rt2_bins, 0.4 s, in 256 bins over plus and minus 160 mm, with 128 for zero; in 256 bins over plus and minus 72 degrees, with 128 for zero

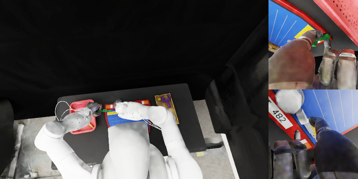R 471 77 64, 0 -23 -97, -94 -33 8, 37, tips -52 -71 198, -48 -117 197, -26 -77 96, -8 -80 90, 10 -87 79. L 473 248 66, 0 -17 -98, 100 0 0, 9, tips -43 86 189, -42 102 189, -25 79 99, -6 81 93, 14 87 83. Camera 62 -8 1295, 43 -3 -90, -9 -100 -1

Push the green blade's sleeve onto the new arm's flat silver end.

0 127 126 108 128 128 128 160 128 128 128 128 128 128 128 128 128 128 128 128 128 128 128 128 128 128 128 128 128 255 128 128 128 128 128 128 128 128 128 128 128 128 128 128 128
